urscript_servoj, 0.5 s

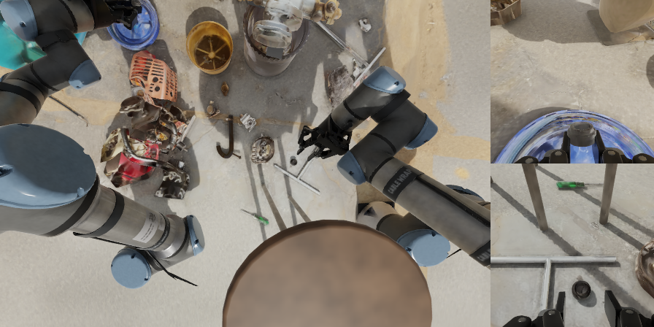R joints -51 -104 -126 -56 133 -112, 279 -126 69, -58 40 -71, 57 82 0, 40. L joints -68 -131 -95 -23 50 58, 779 399 53, 49 -50 -71, -71 -71 1, 23. Camera 343 94 761, -12 -2 -99, -6 -100 3
servoj([-0.8826, -1.8126, -2.1908, -0.9702, 2.3160, -1.9515]) # right
rq_move(138) # right
servoj([-1.1907, -2.2813, -1.6658, -0.3937, 0.8650, 1.0190]) # left
rq_move(187) # left

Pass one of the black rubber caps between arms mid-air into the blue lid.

servoj([-0.8818, -1.8172, -2.1921, -0.9655, 2.3148, -1.9494]) # right
rq_move(139) # right
servoj([-1.1873, -2.3143, -1.6640, -0.3671, 0.8603, 1.0261]) # left
rq_move(255) # left
